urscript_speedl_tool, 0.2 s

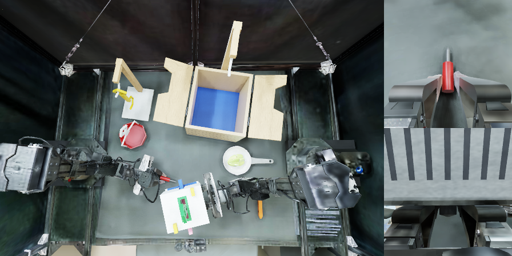R -31 732 -131, -96 -16 -24, -24 1 97, 22. L -134 866 -61, 75 62 -22, -28 0 -96, 14. Camera 881, -2 98 17, 100 2 0

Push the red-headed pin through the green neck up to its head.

speedl(in_tool([0.000, 0.000, 0.000, 0.00, 0.00, 0.00]), a=5) # right
rq_move(255) # right
speedl(in_tool([0.098, -0.031, -0.057, 0.12, -0.04, 0.01]), a=5) # left
rq_move(255) # left
